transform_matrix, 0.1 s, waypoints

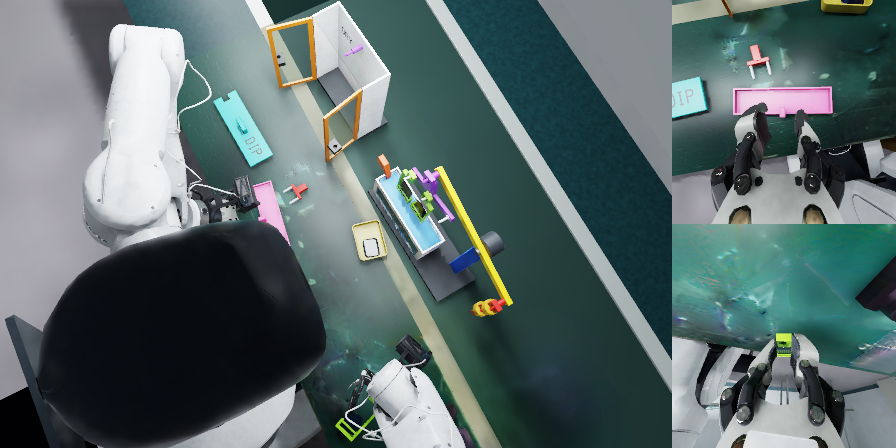R 224 -214 75, -9 -4 -100, 36 -93 1, 19. L 146 277 64, 70 -11 -70, -15 -99 0, 34. Camera 187 -75 1213, 10 21 -97, 90 -45 0
right matrix: 0.930 0.356 -0.088 0.224 0.354 -0.934 -0.045 -0.214 -0.098 0.011 -0.995 0.075; gripper: 0.019
left matrix: 0.697 -0.155 0.701 0.146 -0.107 -0.988 -0.112 0.277 0.709 0.003 -0.705 0.064; gripper: 0.034

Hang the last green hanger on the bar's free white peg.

right matrix: 0.938 0.292 0.185 0.263 0.289 -0.956 0.047 -0.160 0.191 0.009 -0.982 0.127; gripper: 0.000
left matrix: 0.696 -0.153 0.702 0.145 -0.104 -0.988 -0.112 0.277 0.710 0.005 -0.704 0.064; gripper: 0.036
